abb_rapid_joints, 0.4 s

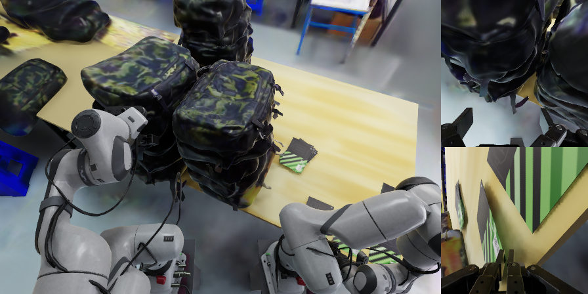R joints -74 52 -24 -142 86 108 -106, 96 -492 33, 81 15 -57, -56 -10 -82, 9. L joints 4 -63 6 -162 1 125 7, 345 298 520, 44 -3 -90, 0 -100 3, 88. Camera -126 1 1250, 53 1 -85, 1 -100 -1
T_ROB_R: MoveAbsJ [-73.5,52.4,-23.9,-142.1,85.6,107.7,-106.1], vmax, fine, tool0;
T_ROB_R: g_MoveTo 8.8;
T_ROB_L: MoveAbsJ [4.1,-62.6,6.4,-162.4,0.5,125.1,6.8], vmax, fine, tool0;
T_ROB_L: g_MoveTo 88.3;

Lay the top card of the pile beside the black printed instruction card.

T_ROB_R: MoveAbsJ [-74.2,51.1,-25.5,-142.5,83.3,106.9,-105.7], vmax, fine, tool0;
T_ROB_R: g_MoveTo 40.1;
T_ROB_L: g_MoveTo 88.4;
